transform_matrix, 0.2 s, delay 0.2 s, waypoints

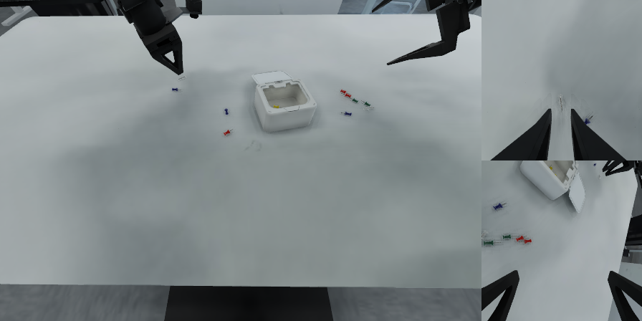R 606 -254 111, 13 74 -66, 61 47 64, 99. L 626 181 36, 10 -18 -98, -87 -49 0, 21. Base. Camera 216 23 288, 51 1 -86, 1 -100 -1
right matrix: -0.784 0.607 0.131 0.606 0.485 0.467 0.740 -0.254 0.388 0.643 -0.660 0.111; gripper: 0.099
left matrix: 0.484 -0.869 0.100 0.626 -0.850 -0.494 -0.185 0.181 0.210 0.004 -0.978 0.036; gripper: 0.021
base: 0.000 0.000 0.000

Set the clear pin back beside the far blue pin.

right matrix: -0.790 0.601 0.121 0.606 0.471 0.469 0.747 -0.254 0.392 0.647 -0.654 0.112; gripper: 0.100
left matrix: 0.485 -0.868 0.102 0.630 -0.848 -0.496 -0.186 0.173 0.212 0.004 -0.977 0.022; gripper: 0.022
base: 0.000 0.000 -0.001
